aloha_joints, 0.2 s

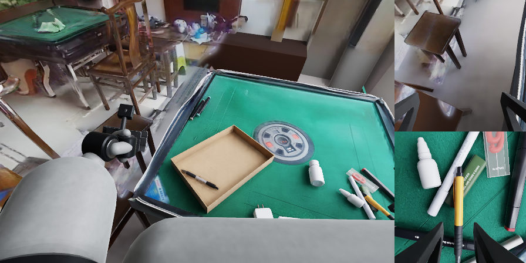R joints -48 92 -87 -89 57 5 -24, 300 -489 65, 32 15 -94, 42 -91 0, 32. L joints 15 41 8 -131 39 55 19, 519 311 104, 74 14 -66, 1 -98 -20, 89. Torso joints 637. Base. Camera 59 57 605, 70 2 -72, 2 -100 -1
[0.256, 0.711, 0.133, -2.281, 0.673, 0.965, 0.335, 0.99, -0.835, 1.604, -1.511, -1.551, 0.994, 0.083, -0.411, 0.36, 0.637, 0.000, 0.000, 0.000]

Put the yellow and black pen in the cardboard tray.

[0.256, 0.711, 0.133, -2.281, 0.673, 0.965, 0.335, 0.99, -0.835, 1.604, -1.511, -1.551, 0.998, 0.082, -0.411, 0.36, 0.637, 0.000, 0.000, 0.000]
